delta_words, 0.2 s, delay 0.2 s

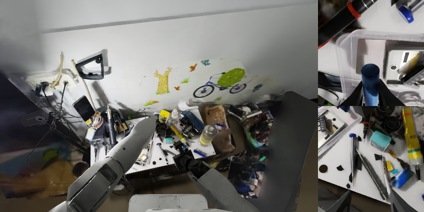R 105 899 214, -30 81 51, 86 1 50, 50. L -75 974 357, -19 98 4, -20 0 -98, 19. Base. Camera 1023, 0 86 51, 100 0 0

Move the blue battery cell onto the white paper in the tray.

R tipaway 0 open 1 L right 4 down 28 near 2 tipaway 0 open 15 B500500500
